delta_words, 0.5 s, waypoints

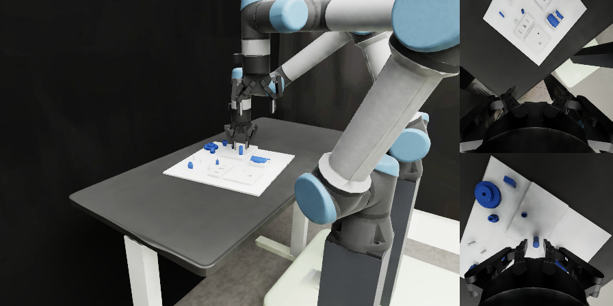R 43 468 1279, 0 100 0, 100 0 5, 38. L 74 239 931, 3 100 -3, 98 -2 22, 85. Camera 527, 0 37 93, 100 0 0

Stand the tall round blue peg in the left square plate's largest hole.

R right 2 down 2 tipaway 0 close 1 L right 0
